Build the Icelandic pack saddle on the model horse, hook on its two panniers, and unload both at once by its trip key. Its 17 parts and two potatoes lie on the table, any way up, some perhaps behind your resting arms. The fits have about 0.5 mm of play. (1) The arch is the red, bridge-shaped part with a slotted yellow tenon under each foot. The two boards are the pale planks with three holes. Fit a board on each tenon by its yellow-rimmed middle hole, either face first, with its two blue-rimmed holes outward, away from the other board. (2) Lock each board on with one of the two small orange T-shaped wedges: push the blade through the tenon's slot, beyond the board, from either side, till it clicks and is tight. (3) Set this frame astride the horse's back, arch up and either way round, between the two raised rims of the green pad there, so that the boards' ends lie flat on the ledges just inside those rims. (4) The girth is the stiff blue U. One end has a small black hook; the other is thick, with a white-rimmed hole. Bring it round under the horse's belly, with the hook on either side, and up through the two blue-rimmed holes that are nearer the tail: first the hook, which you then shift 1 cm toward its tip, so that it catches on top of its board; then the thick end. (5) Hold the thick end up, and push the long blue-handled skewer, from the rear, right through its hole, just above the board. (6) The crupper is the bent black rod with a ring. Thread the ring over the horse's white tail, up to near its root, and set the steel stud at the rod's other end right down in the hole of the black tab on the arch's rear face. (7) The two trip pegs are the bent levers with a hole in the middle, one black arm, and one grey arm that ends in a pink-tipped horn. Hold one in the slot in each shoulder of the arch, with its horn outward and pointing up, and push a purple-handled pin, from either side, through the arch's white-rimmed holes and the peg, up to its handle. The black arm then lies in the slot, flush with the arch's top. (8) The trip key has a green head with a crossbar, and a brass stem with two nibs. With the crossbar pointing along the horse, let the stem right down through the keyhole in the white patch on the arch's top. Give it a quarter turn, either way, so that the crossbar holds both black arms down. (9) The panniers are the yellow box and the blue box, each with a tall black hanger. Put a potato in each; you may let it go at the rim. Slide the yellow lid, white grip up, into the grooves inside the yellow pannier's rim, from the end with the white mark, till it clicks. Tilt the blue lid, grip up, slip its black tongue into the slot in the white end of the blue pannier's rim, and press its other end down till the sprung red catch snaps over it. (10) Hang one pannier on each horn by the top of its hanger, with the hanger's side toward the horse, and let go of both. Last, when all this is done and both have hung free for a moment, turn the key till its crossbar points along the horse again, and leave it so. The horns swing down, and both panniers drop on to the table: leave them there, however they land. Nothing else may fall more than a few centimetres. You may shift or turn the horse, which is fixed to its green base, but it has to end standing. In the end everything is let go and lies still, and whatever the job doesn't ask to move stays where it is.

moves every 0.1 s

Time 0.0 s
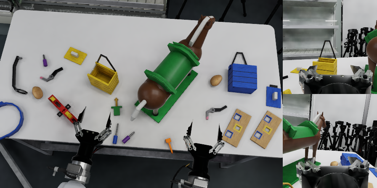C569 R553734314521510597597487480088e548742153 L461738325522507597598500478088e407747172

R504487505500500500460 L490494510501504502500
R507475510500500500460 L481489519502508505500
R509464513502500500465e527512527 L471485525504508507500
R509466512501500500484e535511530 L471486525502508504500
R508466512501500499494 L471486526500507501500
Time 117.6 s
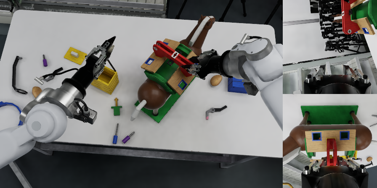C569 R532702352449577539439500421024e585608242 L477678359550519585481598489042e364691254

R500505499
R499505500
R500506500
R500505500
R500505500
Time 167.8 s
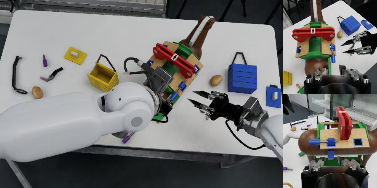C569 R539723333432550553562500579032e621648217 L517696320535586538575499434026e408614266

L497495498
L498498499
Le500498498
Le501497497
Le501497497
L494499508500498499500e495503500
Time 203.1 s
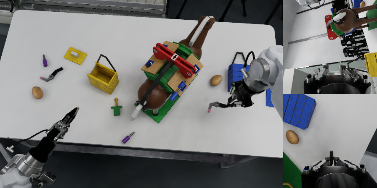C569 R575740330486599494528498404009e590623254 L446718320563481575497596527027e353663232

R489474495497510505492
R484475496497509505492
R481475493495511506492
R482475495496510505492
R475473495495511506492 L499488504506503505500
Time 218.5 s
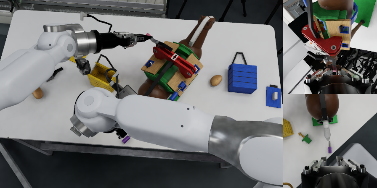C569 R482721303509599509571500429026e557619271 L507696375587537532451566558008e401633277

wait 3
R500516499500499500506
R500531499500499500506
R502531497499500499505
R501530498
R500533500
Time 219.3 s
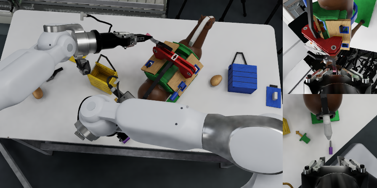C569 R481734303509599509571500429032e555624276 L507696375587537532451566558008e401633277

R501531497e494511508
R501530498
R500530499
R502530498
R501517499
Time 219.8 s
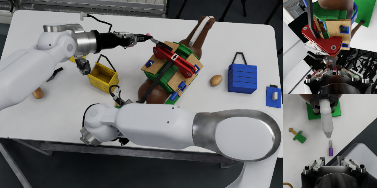C569 R482748303509599508571499430032e552631280 L507696375587537532451566558008e401633277

R501513499
R499514500
R500515499
R500512500
R500509501
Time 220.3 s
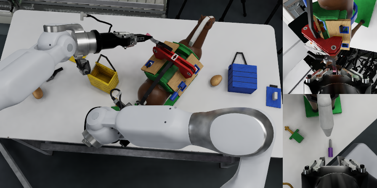C569 R481755302509599508571499430032e551635282 L507696375587537532451566558008e401633277

R500508501
R500508501
R500508501
R500508501
R500505501
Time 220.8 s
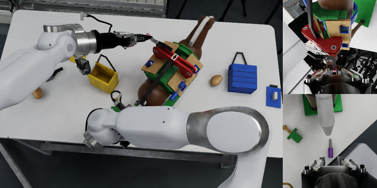C569 R481758302510599508571499430032e550637283 L507696375587537532451566558008e401633277

hold
hold
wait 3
R501509501
R501516502
R502517501
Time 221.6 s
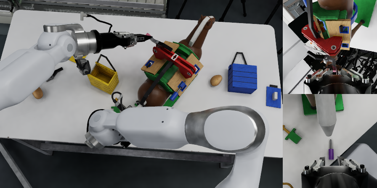C569 R482763303510599509571499430032e550640284 L507696375587537532451566558008e401633277

R501509501
R501507500
R500508501500499501500
R501509500
R502507500e497500500
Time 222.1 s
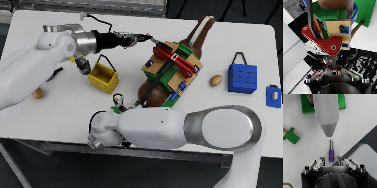C569 R482767303509599509572500430032e549642285 L507696375587537532451566558008e401633277

R501506501e496499500
R501505501
R500506501
R501505500
R500502500500500500468
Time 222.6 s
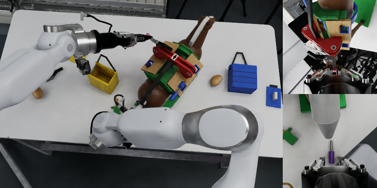C569 R483770304509599509572500430027e548643286 L507696375587537532451566558008e401633277

R500500500500500500468
R500500500500500500479
R500500500500500500486
R500500500500500500486
R500500500500500500486
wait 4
R500490500
R500480500
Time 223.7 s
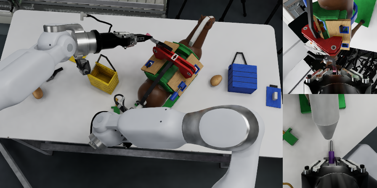C569 R483768304509599509571499430014e549641285 L507696375587537532451566558008e401633277

R499473500
R499473499
R495468502501499502490
R491462506502498504490
R488454509504497505490
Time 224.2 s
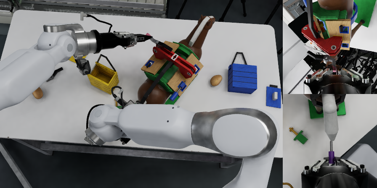C569 R480751306506599511573504431014e552632281 L507696375587537532451566558008e401633277

R486450510505497505490
R484448511505497503490
R484448512505498501490
R485448515507500499490
R488448517507501497490
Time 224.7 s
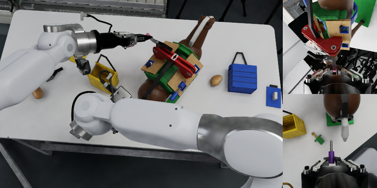C569 R474726312504598521575511434014e552620273 L507696375587537532451566558008e401633277

R496451523507501496490
R503453530507502496490
R511466532506501497490
R515477531504500499490
R518484528502500500490
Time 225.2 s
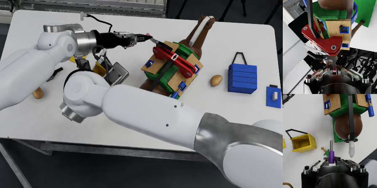C569 R478709326509595529575513435014e550613268 L507696375587537532451566558008e401633277

R519486529502500501490
R520490529502499502490e513497494
R521492530501499503490e513497494
R522493530501498503490
R522495530501498503490
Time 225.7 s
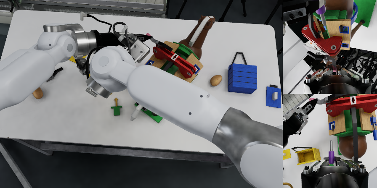C569 R488705340505595532577517438014e556613266 L507696375587537532451566558008e401633277

R521498528501498503490
R512499517
R511500514500500502490e501497497
R510501514e500497497
R514499516500500501490
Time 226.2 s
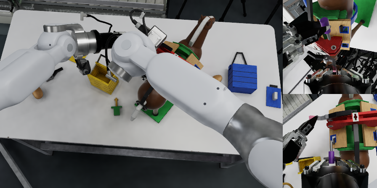C569 R495705349501595532578520440014e560614266 L507696375587537532451566558008e401633277

R509499513
R506501508
R504501506
R505502506e498497498
R505502507e498497498
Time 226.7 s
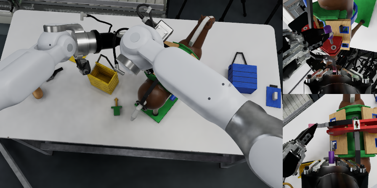C569 R499706353500595532577520440014e561615267 L507696375587537532451566558008e401633277

R505500506
R504500506
R504502506
R504502505
R502500503
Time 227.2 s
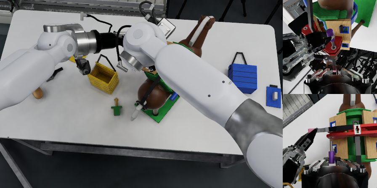C569 R500707355500595532578520440014e560615267 L507696375587537532451566558008e402633277

hold
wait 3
L500502500
L501504500499501500493
L501506500
L500507500
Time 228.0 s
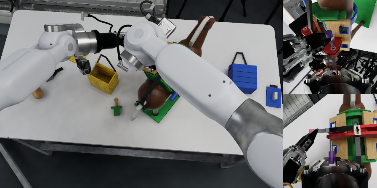C569 R500707356500595532577520440014e561615267 L507697375588537531452566558008e402633277

L500504500
L500502500
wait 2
L499502499
L499502499
L499502498
L498502497
L498502497
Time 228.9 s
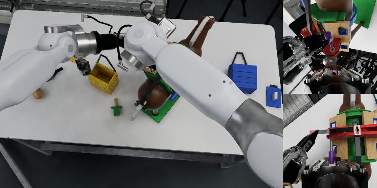C569 R500707356500595532577520440014e561615267 L507698374588537531452566558008e402634277

L498502497
L499500499499500501493
L499501499498500502493
L500501500497500503493
L500501501496500503493
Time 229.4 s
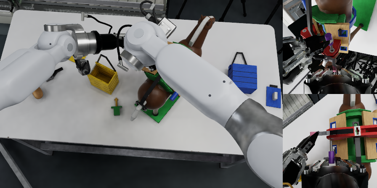C569 R500707356500595532577520440014e561615267 L506698374587540530451567556008e402633277

L500501501496500503493
L500501501497500503493
L500501501497500503493
L500501500497500503493
L500501500497500503493
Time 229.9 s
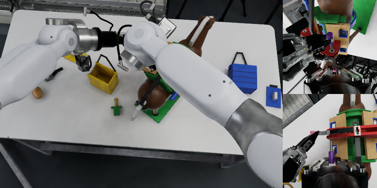C569 R500707356500595532577520440015e561615267 L507698374585545527448567552008e405631278

L500501501496500503493
L500501501496500503493
L500500501496500503493
L500500501496500503493
L501499502497500503493e513492501
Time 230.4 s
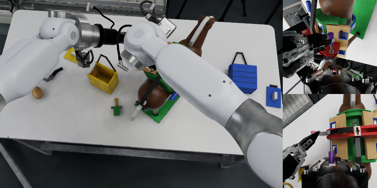C569 R500707356500595532577520440015e561615267 L507699374583551524444568548008e408630278

L501499502497499503493e514492501
L500499501496500504493
L499498501498500502493
L500497502
hold
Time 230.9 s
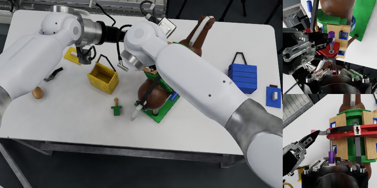C569 R500707356500595532577520440015e561615267 L507700374581555522442568546008e412628279

hold
L500498500
hold
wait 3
L500504500
L500507500501500502493
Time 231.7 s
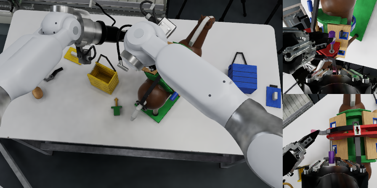C569 R500707356500595532577520440015e561615267 L507700375581555522442567545008e412628279

L500507500
L501507499
L501507500501500501493
L501508499
L501509499501500502493
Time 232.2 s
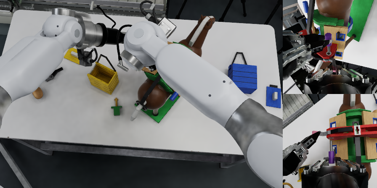C569 R500707356500595532577520440015e561615267 L507702375579556524440566546008e412628279

L501509499502500503493
L501506499
L501502499
hold
hold
R502500502501499500490
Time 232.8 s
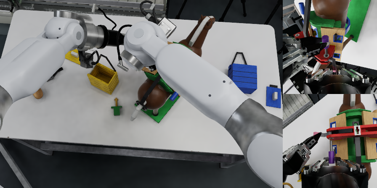C569 R500706356500595532578520440015e561615267 L507704375578557524439564547008e412628279

R503500504502499499490
R504500504
R503500503
R503500504
R503501504e495496498
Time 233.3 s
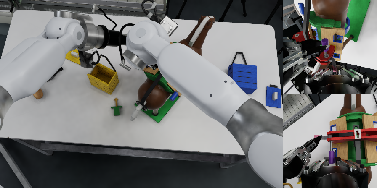C569 R502707358500594533578521441015e561615267 L507704375578557525439563547008e412628279

R504501505e495496498
R504499505
R502499503
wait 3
R501500502
R503500504
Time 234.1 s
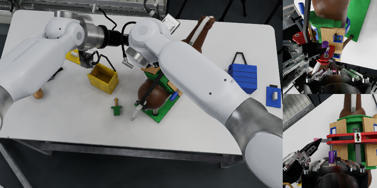C569 R503707359500594534578521441015e560615267 L507704375578557525439563547008e412628279

R504500506
R505500507
R503500505
R503500504
R503500505
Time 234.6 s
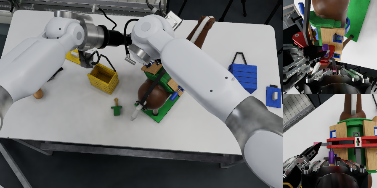C569 R505707361501594533578520441015e560616267 L507704375578557525439563547008e412628279

R504500506
R504499505e497497499
R502499503e497497498
hold
hold
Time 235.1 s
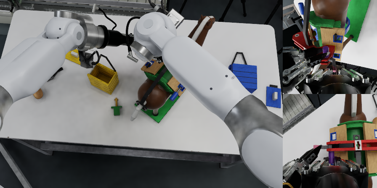C569 R506707363500594533578520441015e559615268 L507704375578557525439563547008e412628279

hold
R501499501501501500514
R501500501501501500513
R500500500500500500510
R499501498
hold
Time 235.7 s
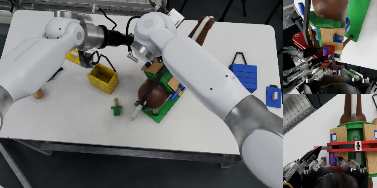C569 R506706363501594534578521441026e559615267 L507704375578557525439563547008e412628279

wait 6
L500500500500500500515
L500500500500500500515
L500500500500500500512
hold
hold
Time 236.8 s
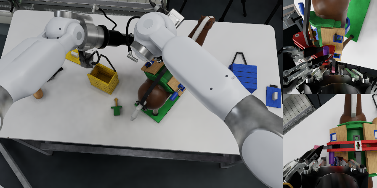C569 R506706363501594534578521441026e559615267 L507704375578557524439563547021e412628279

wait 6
R500490496
R501479492
R500471492
R500472492
R500484495 L492494497
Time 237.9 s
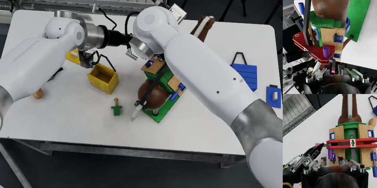C569 R506697359501594534578521441026e560612264 L507704374578557524439564547021e412628278

R500494499 L484488494
L478484494
L478485494
L472494495501501501500
L466503496501502502500e493494492
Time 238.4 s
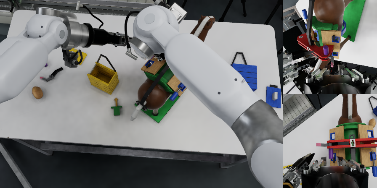C569 R506696359501594534578521441026e560611263 L495699371578557523439563549021e405625274

L471507498501501502500e498494495
L470510500502501504506
L468511499503502505506
L463513500503502505500
L477506501502501502500
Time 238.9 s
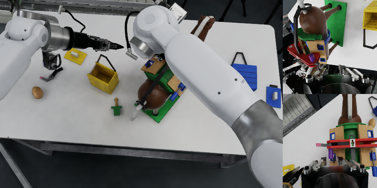C569 R506696359501594534578521441026e560611263 L480704370575562523437557553026e402624272

L477508501502502503500e504497500
L472514499503504505500e506497501
L463518501504503507500
L477510501502501504500
L478511501502502504500
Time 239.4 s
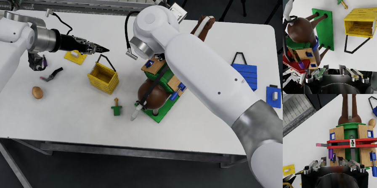C569 R506696359501594534578521441026e560611263 L468710370572566522436550559026e402624272

L473517500504505506500
L466521501504504507500e501503503
L478513500502502504500e503501502
L479514500503503505500
L474518500504505507500
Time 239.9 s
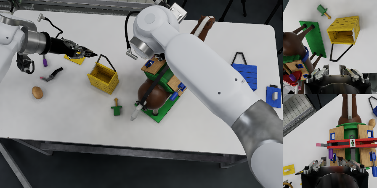C569 R506696359501594534578521441026e560611263 L456718370567572521437539567026e402625273

L468523500504505508500
L479514501503502505500
L480515501503502504500
L475519500504505506500
L468525500504505508500
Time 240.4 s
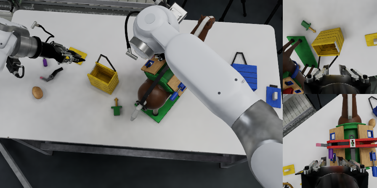C569 R506696359501594534578521441026e560611263 L444727370560577521439527574026e401628274

L480515501502503505500
L480515501502503504500
L474520502504504506500
L469526502504504508500e501509506
L481516501502502505500e503505505
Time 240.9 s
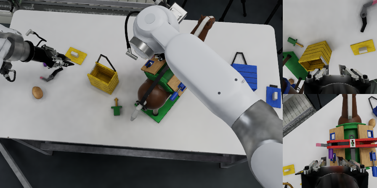C569 R506696359501594534578521441026e560611263 L433736371554581522442517579026e400632276

L481516502502503504500
L476520503504504505500
L469527502504504507500
L480516501502502504500
L481516503501502503500
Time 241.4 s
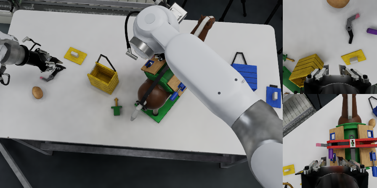C569 R506696359501594534578521441026e560611263 L423745372549584523446508584026e400637278

L476520504503503505500
L471525503503503505500
L480517502501502503500
L483514503501501502500
L485512504502501502500
